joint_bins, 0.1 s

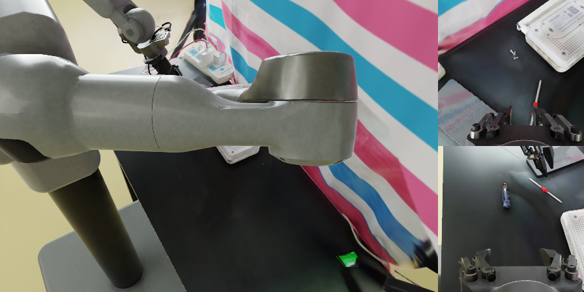R joints 39 49 -110 125 80 -19 6, 284 8 121, 4 52 -85, 99 -16 -5, 75. L joints -23 -26 98 -108 -78 23 -9, 405 213 54, 35 -32 -88, -67 -74 1, 32. Camera 53 -607 867, 32 55 -77, 86 -51 0

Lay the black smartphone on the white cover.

134 118 121 134 121 128 127 255 129 128 125 128 117 130 120 111
